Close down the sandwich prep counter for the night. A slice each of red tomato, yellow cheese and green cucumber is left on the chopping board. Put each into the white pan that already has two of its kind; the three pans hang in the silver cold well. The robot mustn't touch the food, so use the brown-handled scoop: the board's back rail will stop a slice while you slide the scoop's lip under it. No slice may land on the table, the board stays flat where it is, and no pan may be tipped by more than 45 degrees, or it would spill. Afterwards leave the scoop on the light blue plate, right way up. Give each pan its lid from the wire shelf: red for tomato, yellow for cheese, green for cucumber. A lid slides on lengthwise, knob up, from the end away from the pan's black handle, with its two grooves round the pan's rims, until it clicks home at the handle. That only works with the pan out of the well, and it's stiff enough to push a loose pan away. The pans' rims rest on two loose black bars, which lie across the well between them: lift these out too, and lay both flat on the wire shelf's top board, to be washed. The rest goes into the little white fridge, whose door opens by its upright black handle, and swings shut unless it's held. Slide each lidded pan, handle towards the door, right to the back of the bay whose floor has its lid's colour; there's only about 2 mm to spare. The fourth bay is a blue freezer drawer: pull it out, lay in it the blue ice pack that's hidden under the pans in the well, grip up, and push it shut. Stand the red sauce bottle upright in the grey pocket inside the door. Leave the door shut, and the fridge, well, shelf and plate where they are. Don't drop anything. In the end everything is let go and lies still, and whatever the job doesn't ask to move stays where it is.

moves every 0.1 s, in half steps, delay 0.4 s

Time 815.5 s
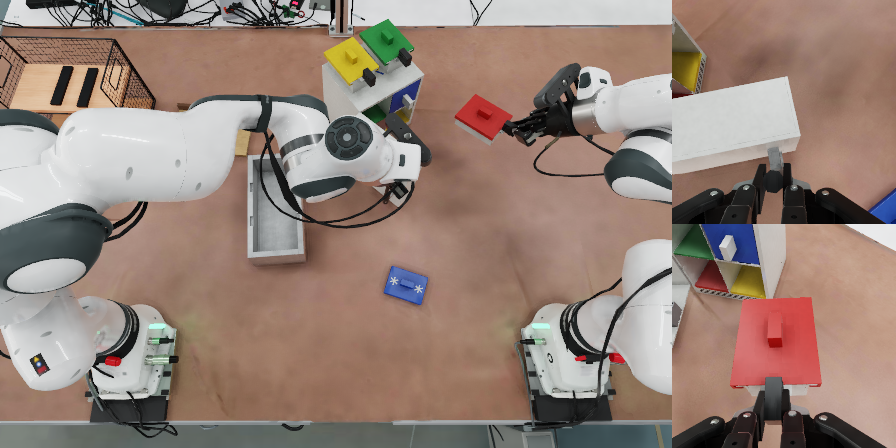C570 R610713387458582539567500574017e715641277 L534713352532592525559502419018e416604292

L420500502492500506490
L434500506494500506490
L444498508494500506490
L460498506494500504490
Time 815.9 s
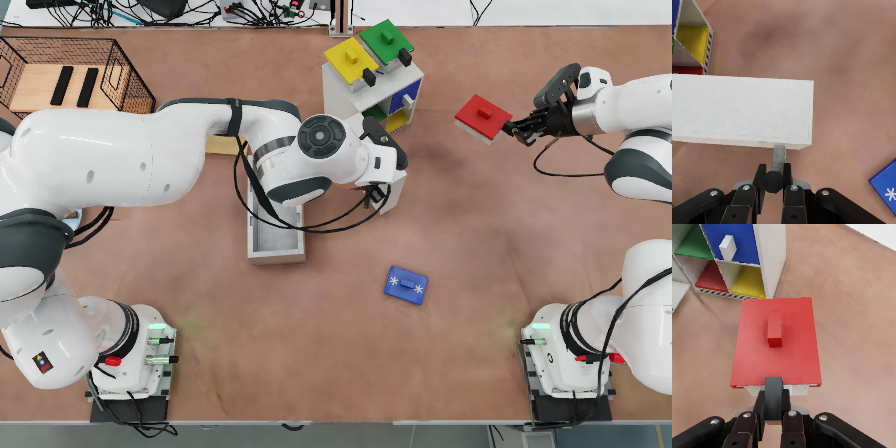C570 R610713387458582539567500574017e715641277 L521714349529593522558501418018e408600289

L464498508494500504490
L466498508494500504490
L466498508494500504490
L472498508494500504490
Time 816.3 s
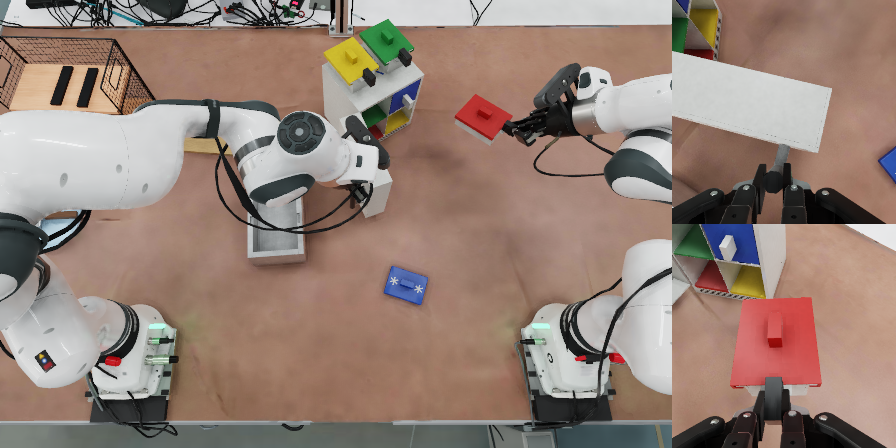C570 R610713387458582539567500574017e715641277 L513714349527594521558502418018e403597287

L472498508494500504490
L472498508494500502490
L472498508494500502490
L472498508494500502490
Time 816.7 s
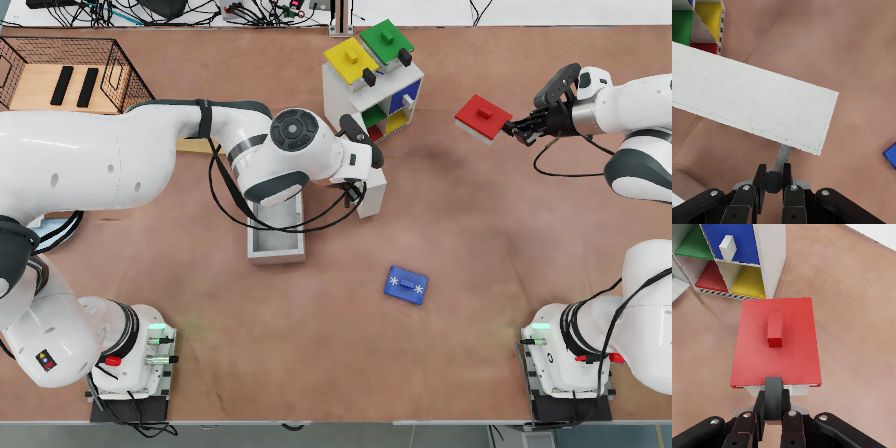C570 R610713387458582539567500574017e715641277 L510714349526594520557502418018e402597286

L478498508
L484498506
L488498506
L490498504
